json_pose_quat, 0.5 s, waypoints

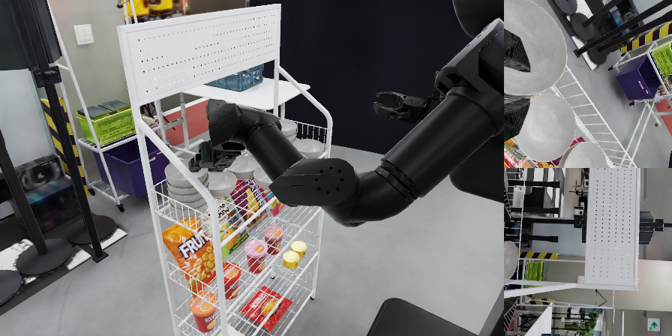R 345 -242 274, 99 10 7, 10 -99 5, 89. L 642 244 135, 66 -32 -68, -57 -80 -18, 33. Camera 7 872 643, 51 -70 -50, -81 -59 0
{"right": {"position": [0.345, -0.242, 0.274], "rotation": [0.018, -0.679, -0.051, -0.732], "gripper": 0.089}, "left": {"position": [0.642, 0.244, 0.135], "rotation": [0.040, 0.863, -0.311, 0.397], "gripper": 0.033}}

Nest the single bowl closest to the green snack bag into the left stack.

{"left": {"position": [0.640, 0.197, 0.163], "rotation": [0.040, 0.863, -0.311, 0.396], "gripper": 0.034}}
